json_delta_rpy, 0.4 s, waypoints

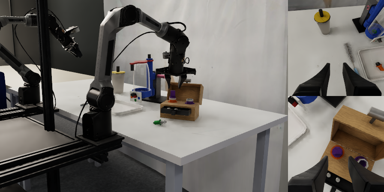R 401 -254 140, 31 38 -87, 78 -63 0, 38. L 245 278 248, 67 -4 -74, -9 -100 -3, 25. Camera -523 -1103 349, 65 73 -20, 75 -66 0

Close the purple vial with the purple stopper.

{"right": {"position": {"x": 12.4, "y": 19.5, "z": -35.8}, "rotation": {"roll": 0.7, "pitch": 0.6, "yaw": 0.7}}, "left": {"position": {"x": 0.0, "y": -0.1, "z": -0.1}, "rotation": {"roll": -0.1, "pitch": 0.0, "yaw": -0.1}, "grip": 0.26}}
